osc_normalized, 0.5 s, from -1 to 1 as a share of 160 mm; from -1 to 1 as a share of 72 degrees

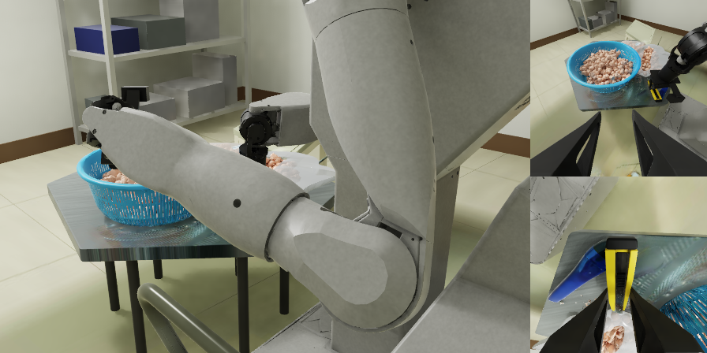R 344 32 44, 12 -3 -99, 69 73 7, 31. L 358 290 240, 55 -65 -53, -76 -65 0, 46. Camera -439 855 571, 62 -69 -36, -75 -66 -1

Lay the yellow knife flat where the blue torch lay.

[0.022, -0.045, 0.073, -0.011, -0.048, 0.431, 0.44, 0.000, 0.000, 0.000, 0.000, 0.000, 0.000, -0.05]
